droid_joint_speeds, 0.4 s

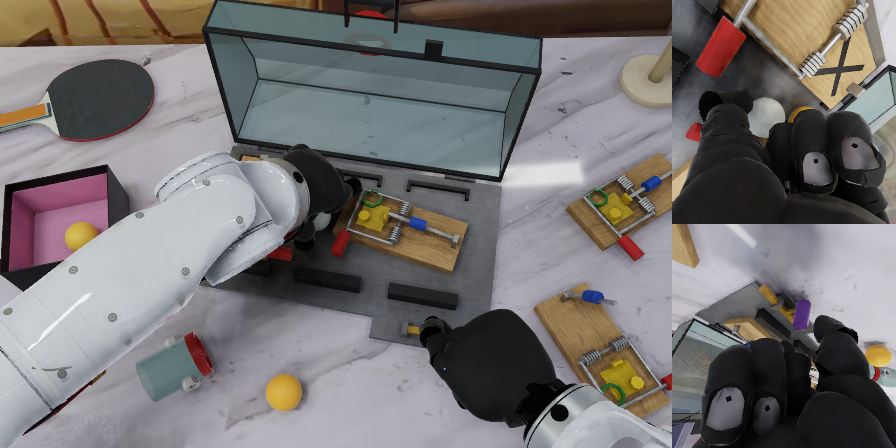R joints -104 -43 54 -116 -75 5 9, 340 -107 67, 18 18 -97, -96 -18 -21, 36, tips -60 -108 191, -48 -154 203, -50 -116 104, -25 -109 113, -14 -107 107. L joints 53 -69 -31 -70 71 -8 -29, 536 58 27, 0 0 -100, 94 -34 0, 36, tips -25 113 211, -11 150 211, -23 116 122, -2 109 119, 11 106 111. Camera 158 -5 698, 47 4 -88, 2 -100 -4

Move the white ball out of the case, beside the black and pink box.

[0.00, 0.00, 0.00, 0.00, 0.00, 0.00, 0.00, 0.57, 0.000, 0.000, 0.000, 0.000, 0.000, 0.000, 0.000, 0.000, 0.000, 0.000, 0.000, 0.000, 0.000, 0.000, 0.000, -0.05, 0.11, -0.07, -0.29, -0.10, -0.03, -0.26, 0.71, 0.000, 0.000, 0.000, 0.000, 0.000, 0.000, 0.000, 0.000, 0.000, 0.000, 0.000, 0.000, 0.000, 0.000, 0.000]
